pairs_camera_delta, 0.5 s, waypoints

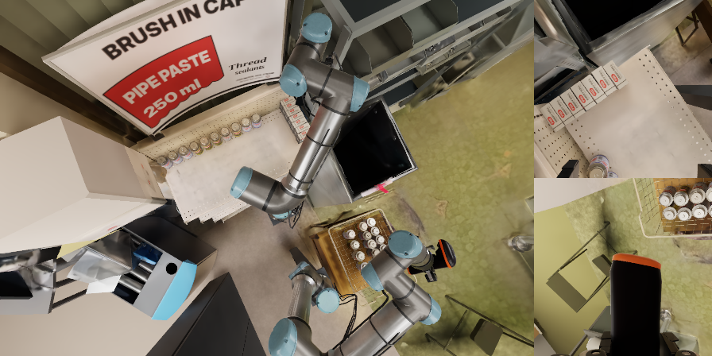R 586 316 805, 67 43 61, -5 -79 61, 39. L 127 -325 855, 0 16 99, -17 97 -16, 88. Camera 1365, -1 -16 -99

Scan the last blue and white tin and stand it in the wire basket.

R: position x=-26 y=-171 z=+105 rotation rx=-1.6 ry=-15.3 rz=-18.2 grip=-39 | L: position x=+1 y=+1 z=+1 rotation rx=+0.0 ry=+0.0 rz=+0.1
